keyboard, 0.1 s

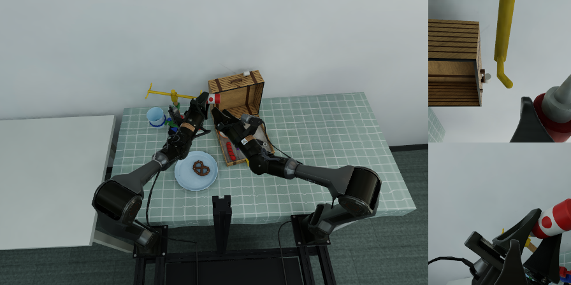R 5 649 484, -53 -7 84, 54 74 40, 50. L -47 673 560, 40 -4 92, -6 -100 -2, 34. Camera 981, -2 87 50, 100 2 0

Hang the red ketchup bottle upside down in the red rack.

R> a4 r1 w3 k1 e1 j2 x1 L> a4 r2 w1 l2 x34
